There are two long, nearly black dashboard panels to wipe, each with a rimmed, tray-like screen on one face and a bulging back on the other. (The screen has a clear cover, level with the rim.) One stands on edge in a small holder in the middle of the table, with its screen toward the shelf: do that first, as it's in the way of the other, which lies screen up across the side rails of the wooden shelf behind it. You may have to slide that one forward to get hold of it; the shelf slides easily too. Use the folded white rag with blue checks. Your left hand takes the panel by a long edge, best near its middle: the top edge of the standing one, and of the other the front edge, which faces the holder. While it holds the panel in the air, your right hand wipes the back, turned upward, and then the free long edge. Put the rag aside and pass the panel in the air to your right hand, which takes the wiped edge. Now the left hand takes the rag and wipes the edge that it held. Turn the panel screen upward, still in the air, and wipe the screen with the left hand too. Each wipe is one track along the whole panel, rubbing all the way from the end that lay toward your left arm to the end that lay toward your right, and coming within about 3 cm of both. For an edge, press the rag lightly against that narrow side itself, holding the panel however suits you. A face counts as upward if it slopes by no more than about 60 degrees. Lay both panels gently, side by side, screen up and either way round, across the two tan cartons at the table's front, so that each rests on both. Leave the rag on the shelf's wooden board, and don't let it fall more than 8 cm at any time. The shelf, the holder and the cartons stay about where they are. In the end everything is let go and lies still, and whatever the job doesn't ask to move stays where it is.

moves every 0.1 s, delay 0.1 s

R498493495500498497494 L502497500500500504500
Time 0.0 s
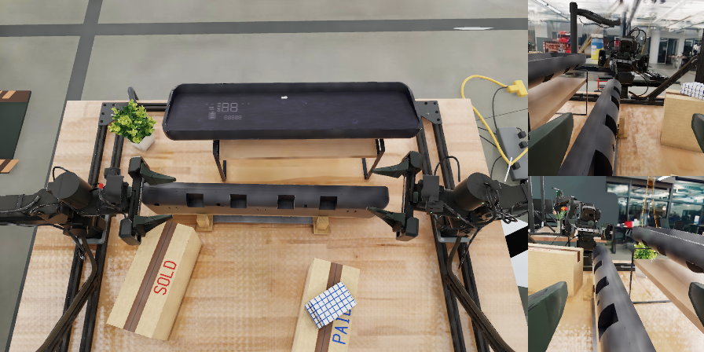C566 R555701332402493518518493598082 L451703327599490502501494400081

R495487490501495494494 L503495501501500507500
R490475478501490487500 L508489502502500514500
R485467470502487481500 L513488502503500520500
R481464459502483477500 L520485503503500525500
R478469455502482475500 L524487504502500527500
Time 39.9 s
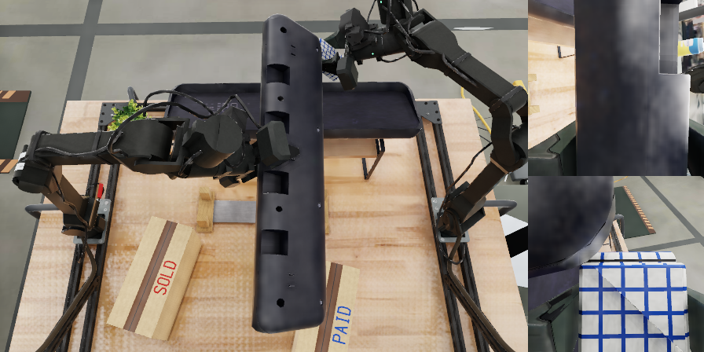C566 R527681405412545516520505598054 L510663331583548529553415491054

R496496506
R498498503
hold
R500502499
hold
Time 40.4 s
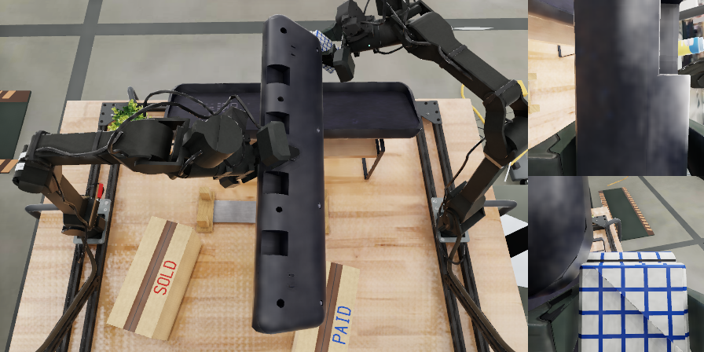C566 R525679408412545516520505598054 L511663331583548529553415491054

R500502499
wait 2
R499500501
R498499503
R497496507
R497496509
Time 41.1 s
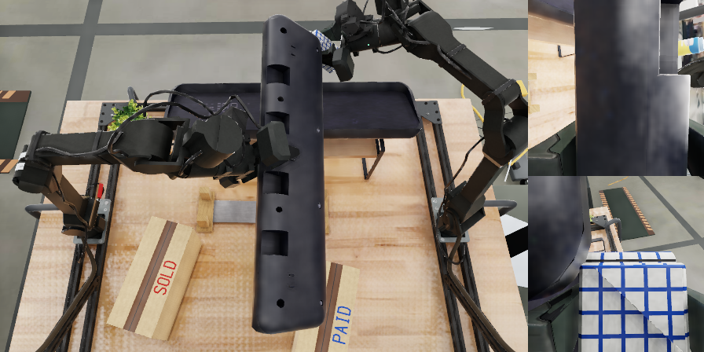C566 R525679408412545516520505598054 L511663331583548529553415491054

R501499510 L499500500
R503503509
R501506497498500498490 L491499499499500497490
R499506485496500497490 L483497498499500493490
R489503467494500494490 L469497496499500488490
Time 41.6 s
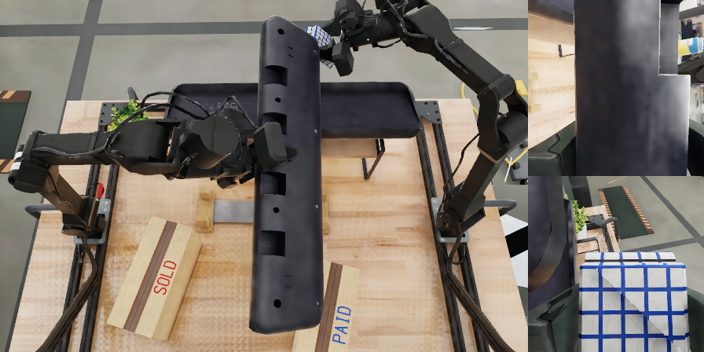C566 R525680410413546515520506598054 L508664331584547529551414492054

R482500455493500492490 L460497495498500484490
R477499445493500491490 L453497495498500481490
R476500441493500491490 L450497494498500480490
R477504439494500490490 L448496494497500480490
R478507438495500490490 L448496494497500480490
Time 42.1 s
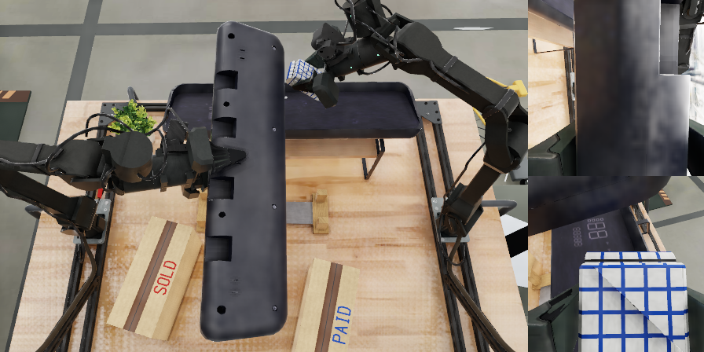C566 R515680385420560509521514597054 L487661328594521528523403494054

R481512440496500490490 L453495495497499482490
R482517440497500490490 L457497495498500484490
R484521441499501491490 L469498497499500488490
R486525442500501491490 L480499498499500492490
R488531444501501492490 L491499499499500496490
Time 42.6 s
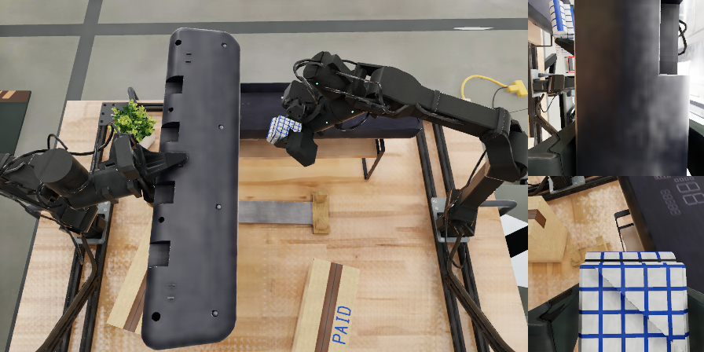C566 R506688354432573506523514596054 L466658325596495528496400498054

R490534445502501493490 L497500499
R492538447504501493490
R494539448505501494490
R496541451505500495490
R497543454505500496490
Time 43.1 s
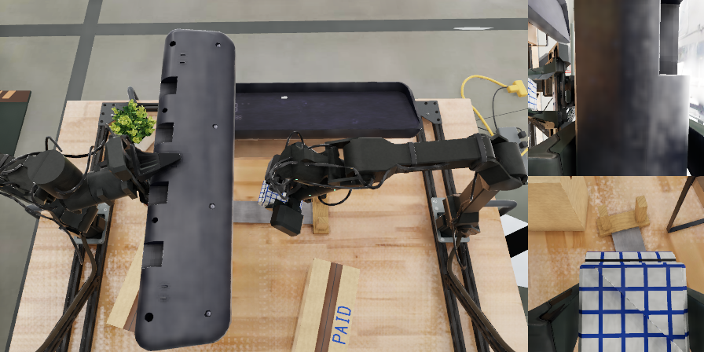C566 R503706326441580511525505597054 L465658325596493528493400498054

R497549465504500496490
R495553475503501495490
R492559489501500494490
R490562497500500494490
R491558502499500494490
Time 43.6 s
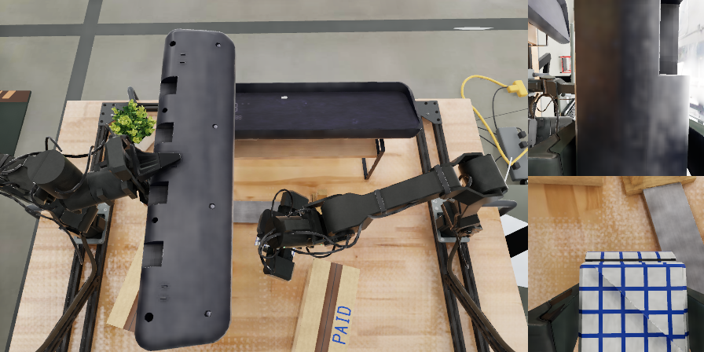C566 R501732313448584515525498597054 L465658325596493528493400498054

R492552502499500495490
R494536501499500497490
R497526501
R499514501499500499522
R499508500500500500522
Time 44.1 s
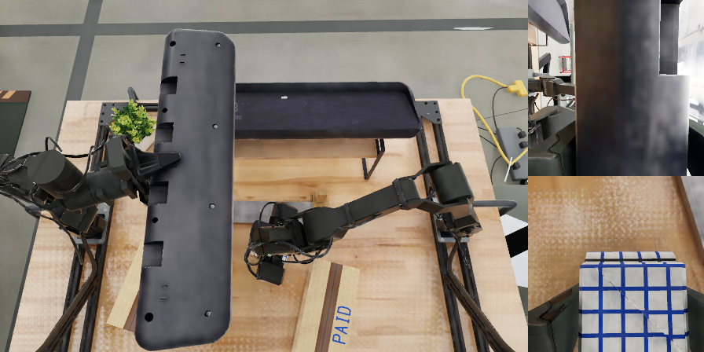C566 R498752314453587514524498597056 L465658325596493528493400498054

R499502500500500500518
hold
hold
hold
hold
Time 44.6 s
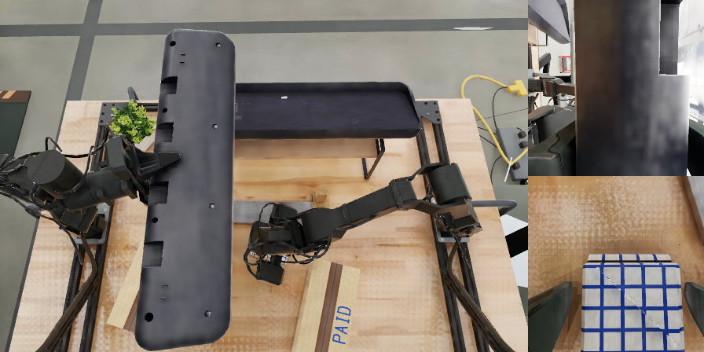C566 R498753314453587514524498597075 L465658325596493528493400498054

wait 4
R502495499500500501500
R505491499501500502500
R509479498501500505500
R511470498502500507500
R509462502502495509500
R506459505502490510500
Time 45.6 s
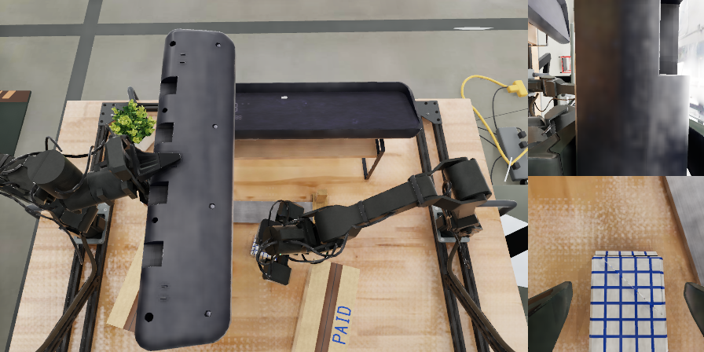C566 R501743313446583515523498597075 L465658325596493528493400498054

R502458512503482512505
R498459515504478513505
R497459518506476514500
R498458519508476515500
R501458519510477516500
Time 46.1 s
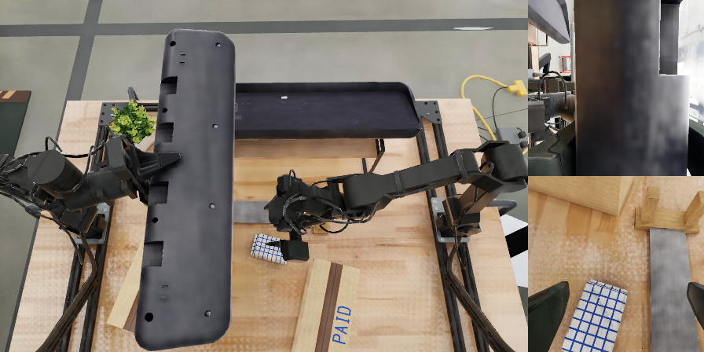C566 R500723320428569498491494599080 L465658325596493528493400498054

R503458517512478517500
R506460516514480518500 L501500500
R508459515515481519500 L503501500
R511461514516483519500 L509502501
R513462513517484519500 L515503500500500499490
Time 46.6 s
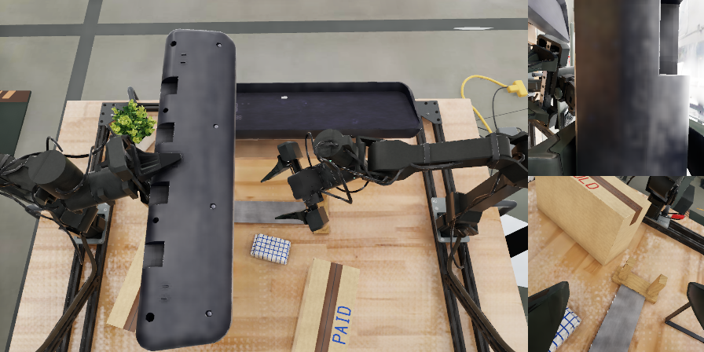C566 R502702328414547480462466586080 L466658325596493528493400498054

R516464512519485520500 L521503500500500498490
R517465512520487520500 L524504500
R518468510521488519500 L525505500501500498490
R520469508521489519500 L526505499
R521471506521490519500 L526504500500500498490
